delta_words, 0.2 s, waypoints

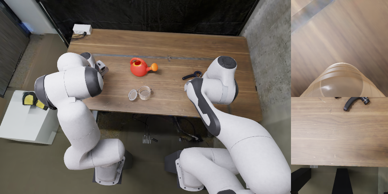R 292 792 352, -2 100 0, 100 2 -6, 78. L -339 1044 561, 1 100 -1, 69 0 72, 62. Camera 1100, 0 92 38, 100 0 0

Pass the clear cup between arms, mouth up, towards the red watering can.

L near 2 tipaway 0 close 1
